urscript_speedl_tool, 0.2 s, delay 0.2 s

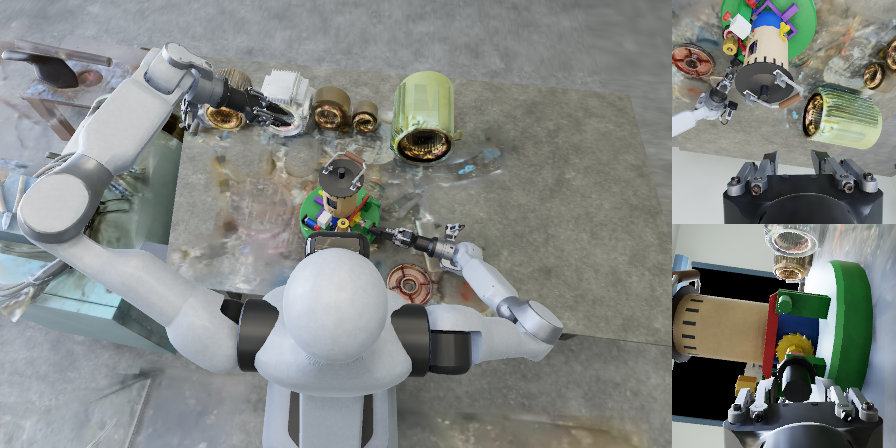R 156 1208 607, -94 4 33, 9 99 12, 47. L -117 791 712, 74 65 19, -27 2 96, 37. Camera 1291, 1 89 46, 100 -1 0

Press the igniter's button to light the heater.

speedl(in_tool([-0.006, 0.000, -0.024, 0.00, 0.00, 0.00]), a=5) # right
rq_move(120) # right
speedl(in_tool([0.000, 0.000, 0.000, 0.00, 0.00, 0.00]), a=5) # left
rq_move(146) # left
